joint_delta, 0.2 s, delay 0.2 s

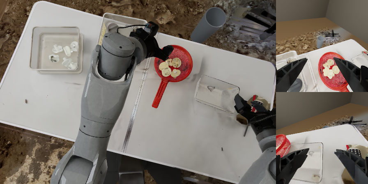R joints -110 -89 137 -111 7 47 34, 334 -456 118, 77 -9 -63, -29 -93 -23, 78. L joints 63 -103 -75 -74 19 53 -36, 553 -116 175, 48 -60 -64, -65 -73 20, 78. Camera 295 -2 718, 13 -5 -99, -2 -100 5

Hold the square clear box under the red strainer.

R456496543415521548529501 L500500500500500500500501
